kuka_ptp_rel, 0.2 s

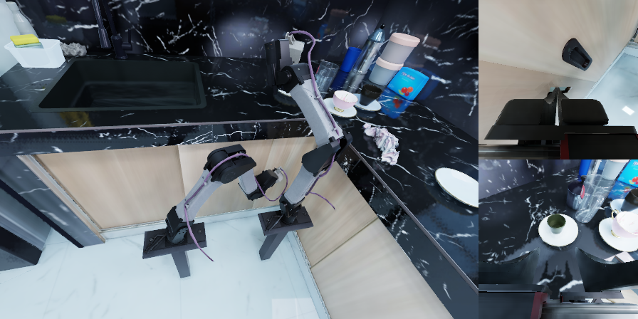R joints 22 87 117 -58 61 23, 352 -240 85, 72 -65 -23, -66 -75 3, 80. L joints -72 127 56 35 -37 21, 254 -171 -391, 78 -42 -46, -62 -47 -62, 0. Camera -331 150 416, 65 -24 -72, -22 -97 11

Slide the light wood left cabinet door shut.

R: GRIP(80.0)
L: PTP_REL {A1 -1.31, A2 -1.64, A3 -3.60, A4 1.72, A5 -1.11, A6 -1.02}
